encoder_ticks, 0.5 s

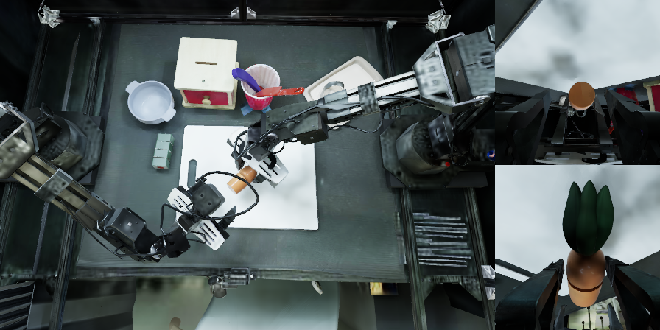R joints 4 18 12 12 49 133, -73 -18 70, -18 17 -97, -71 -71 1, 37. L joints -39 22 15 58 62 -119, -139 41 86, 53 -54 -65, 71 71 -1, 57. Camera -240 -10 775, 26 -1 -97, 1 -100 1
2089,2249,2180,2182,2604,3566,37,1609,2297,2222,2710,2755,698,57

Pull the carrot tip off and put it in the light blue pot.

2089,2248,2180,2182,2604,3566,0,1664,2316,2210,2731,2727,717,57
